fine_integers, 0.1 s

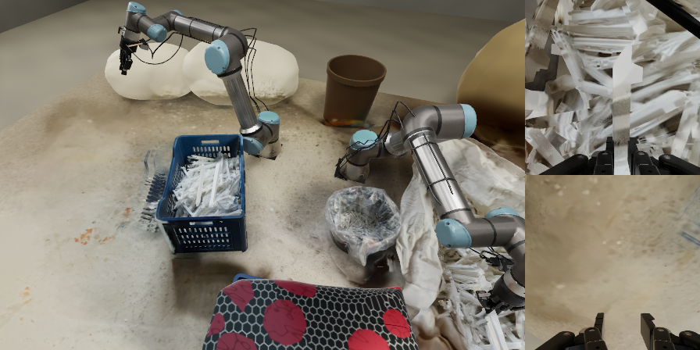R 122 -984 392, 31 -38 -87, 65 76 -10, 42. L 626 706 173, -2 15 -99, -17 97 15, 17. Camera 1148 168 1066, -64 -25 -72, -36 93 0
12216,-98448,39198,8936,25285,-3661,4220,62640,70563,17297,2650,-31119,-2326,1674

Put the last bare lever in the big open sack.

12218,-98449,39197,8933,25286,-3659,4171,62403,71778,16557,2351,-31102,-2403,1
